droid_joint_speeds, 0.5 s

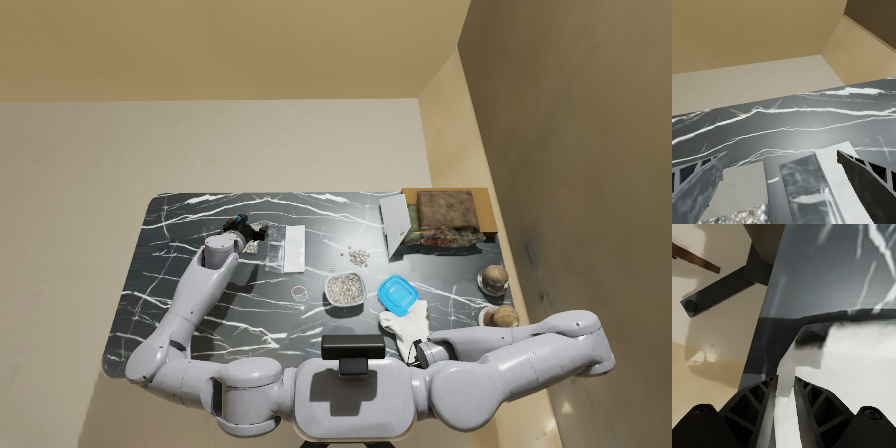R joints 9 -18 -77 -140 3 46 20, 100 -236 19, 0 0 -100, 96 30 0, 10. L joints 67 -27 -57 -95 -68 32 5, 552 310 169, 77 -19 -61, -24 -97 0, 83. Camera -40 25 1238, 48 1 -88, -1 -100 -1

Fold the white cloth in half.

[0.52, -0.28, 0.19, -0.03, 0.52, -0.03, 0.94, 1.00, 0.00, 0.00, 0.00, 0.00, 0.00, 0.00, 0.00, 0.00]
